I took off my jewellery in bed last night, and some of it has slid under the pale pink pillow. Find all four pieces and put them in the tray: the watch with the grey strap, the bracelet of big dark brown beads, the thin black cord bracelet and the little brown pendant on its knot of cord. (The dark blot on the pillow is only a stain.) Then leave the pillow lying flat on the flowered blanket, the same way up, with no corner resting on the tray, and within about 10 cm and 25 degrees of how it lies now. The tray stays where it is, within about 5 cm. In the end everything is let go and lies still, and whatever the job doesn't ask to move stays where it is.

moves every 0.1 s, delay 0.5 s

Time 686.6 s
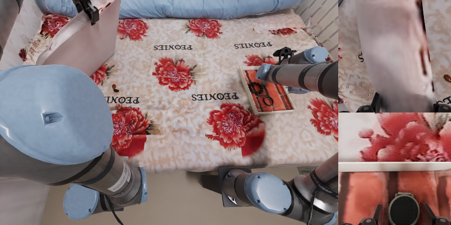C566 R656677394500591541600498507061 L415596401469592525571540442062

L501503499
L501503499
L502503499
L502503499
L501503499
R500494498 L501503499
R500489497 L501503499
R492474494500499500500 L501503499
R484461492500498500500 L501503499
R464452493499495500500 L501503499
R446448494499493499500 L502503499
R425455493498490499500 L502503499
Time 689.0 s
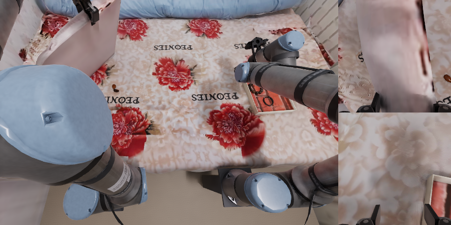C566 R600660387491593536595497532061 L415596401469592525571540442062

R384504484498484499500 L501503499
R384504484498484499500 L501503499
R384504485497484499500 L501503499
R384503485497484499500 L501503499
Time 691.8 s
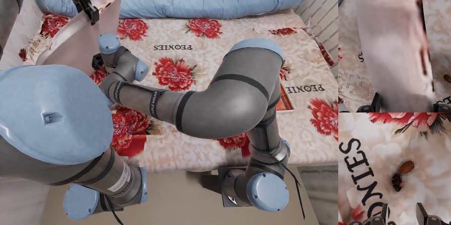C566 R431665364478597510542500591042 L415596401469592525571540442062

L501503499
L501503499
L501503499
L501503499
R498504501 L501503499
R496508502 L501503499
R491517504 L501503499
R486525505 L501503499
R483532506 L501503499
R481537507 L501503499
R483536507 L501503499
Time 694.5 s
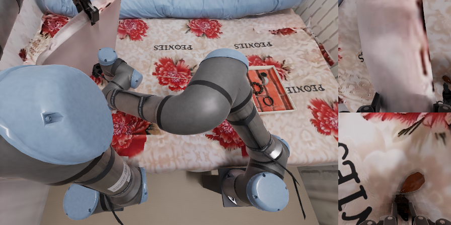C566 R423683367479597510542500591017 L415596401469592525571540442062

L501503499
L501503499
L501503499
L501503499
L501503499
L501503499
R501496500 L501503499
R502492500 L501503499
R510479500 L501503499
R518467500 L501503499
R537454502 L501503499
R554446505 L501503499
R572443507 L501503499
R585442509500501501490 L501503499
R596449510500504501490 L501503499
R604456511500507501490 L501503499
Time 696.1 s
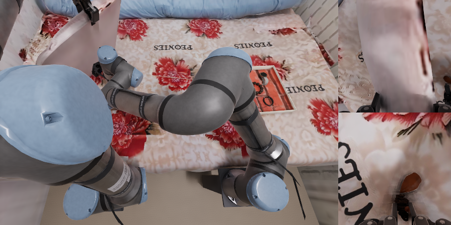C566 R425678367479597510542500591017 L415596401469592525571540442062

R610468511499511500490 L501503499
R613477511499514500490 L501503499
R615486511499517500490 L501503499
R616491510499519501490 L501503499
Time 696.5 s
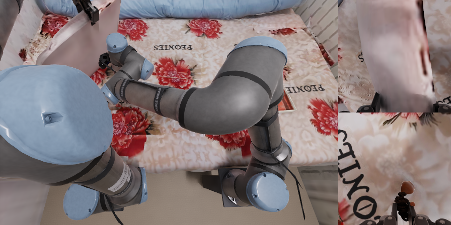C566 R442665369479597510543500590017 L415596401469592525571540442062

R617495510500520501490 L501503499
R618497510500520501490 L501503499
R618498511500520501490 L501503499
R618498511499520501490 L501503499
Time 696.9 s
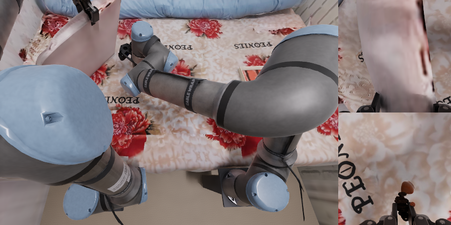C566 R465658372480597512550500587017 L415596401469592525571540442062

R618498511499520500490 L501503499
R618498510499520500490 L501503499
R618499510499520500490 L507505495501500501490
R618499510499520501490 L512507490502500502490
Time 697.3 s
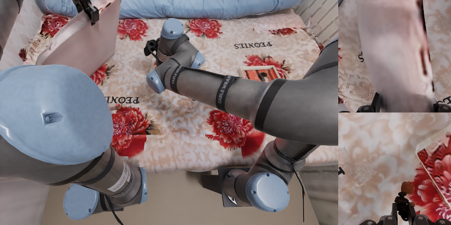C566 R497657375481597515565501576017 L415596401469592525571540442062

R618499510500520501490 L527513478506500507490
R617499510500520501490 L540518467509500510490
R617499510500520501490 L553526456512500515490
R617499510500520501490 L562533448514500517490
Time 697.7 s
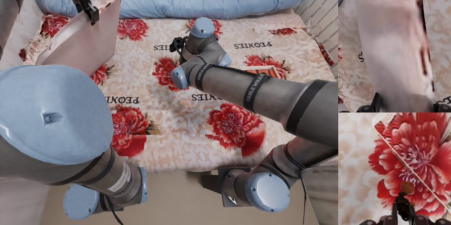C566 R525656378484597517576501565017 L415596401469592525571540442062

R618499510499520501490 L567539443516500520490
R618498509499520500490 L568544441518500521490
R618498509499520500490 L567550441519501521490
R618498510499520500490 L566554442519501521490
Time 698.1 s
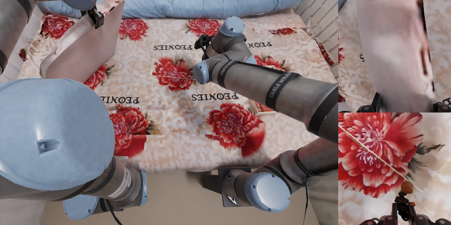C566 R553656381487597519586502551017 L421599396463588530568547444062

R618500510499520501490 L563559443519501522490
R617502510499520501490 L561563445519500522490
R612510510500519501490 L557565449518500521460
R606517509500518500490 L553566452518500521460
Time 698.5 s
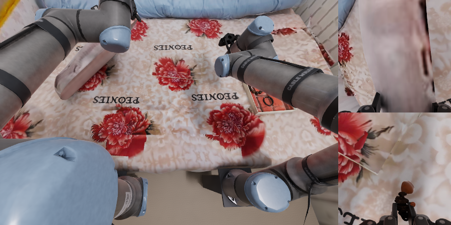C566 R578656384489597520593503537017 L435608385451578539560563450061

R589532508500514500490 L546562458517500519460
R573544507500510500490 L540559463516500517490
R552551505500506500490 L534555468514500516490
R536554503500504500490 L529553472513501514490
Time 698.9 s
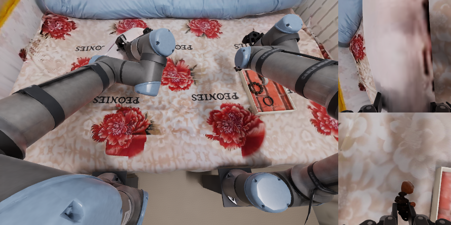C566 R609656387493598521598503519017 L453624371437558551545581463058

R522546502 L525550476512501513490
R512539501 L522547479511501512490
R506528499 L518539483509500510490
R503520499 L514531487507500508490
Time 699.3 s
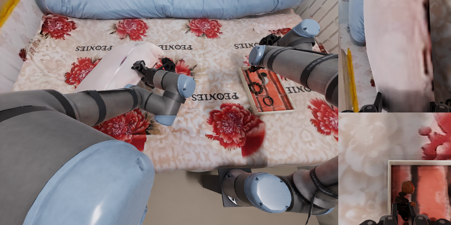C566 R630665389495598521600503508017 L464639362429540558531592474057

R502512499500500501522 L509520491504500505490
R501507499500500501522 L506512495503500503490
R501504499500500500522 L503506497
R500502499500500500522 L502503499
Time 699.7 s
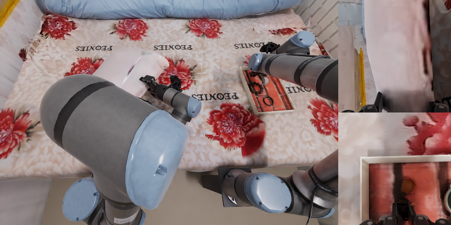C566 R635675390496598521600503506017 L469651357425526561520596483056

R500501499500500500519
hold
hold
hold
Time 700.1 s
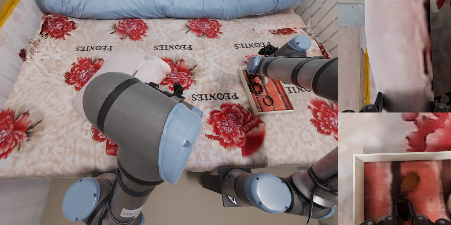C566 R635678390495598521600503506020 L471656355424521562516598486056

hold
R500496499 L500500500500500500514
R501491498 L499501501
R500476494 L498503502499500499519
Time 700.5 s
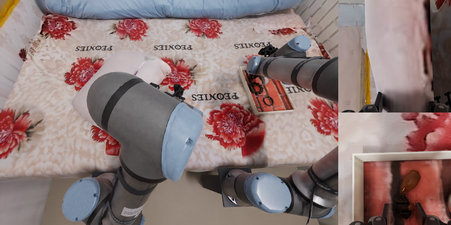C566 R636678390495598521600503506039 L472656355424520562516598487056

R499462490 L496506503498500498519
R496444483 L495510504497500496530
R493430477 L495514503496500495517
R490424472 L496519502495500494516
R488422470 L498522500494500493513
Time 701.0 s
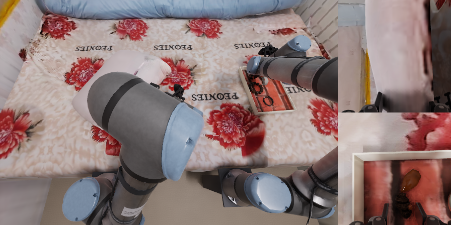C566 R635677390495598521600503506039 L472656355424520562516598487056

R489435473 L500525499493500492508
R491447478 L501526498493500492500
R494465485 L503525496493500492500
R496478491 L505523495494500493500
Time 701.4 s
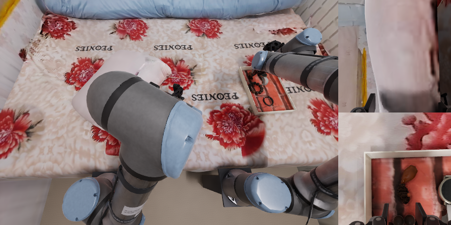C566 R635664385495598521600503506039 L471659355425524562519597485080

R497488495 L510519490494500493500
R498493498 L515515486494500493500
R499496499 L522507480494500493500
R499497500 L527500476494500493500
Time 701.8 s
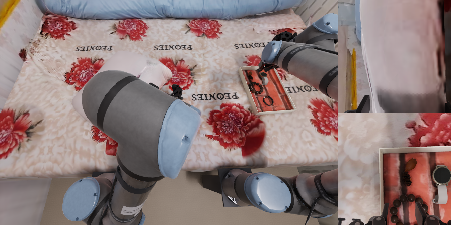C566 R632650380495598521600504506039 L471664355427531560524595480088

R500498500 L532486472494500493500
L535474469495499494500
L536463468495499494500
L535455468496499495500
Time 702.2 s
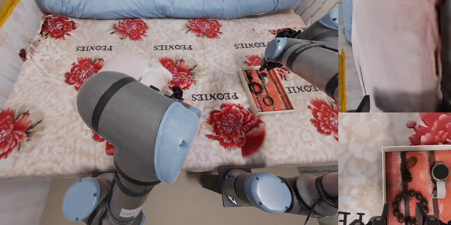C566 R632646378495598521600504506039 L473669353429539559530592475088

L529459473496500496500
L523464478497500497500
L515476485
L508485491
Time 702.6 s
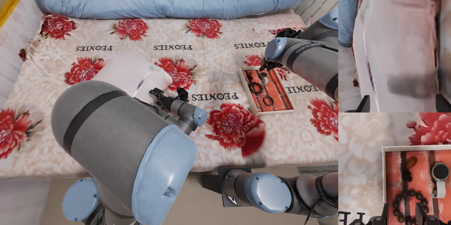C566 R632646378495598521600504506039 L482666347432546556536589471088

L504492495
L502496497
L501498498
L500499499
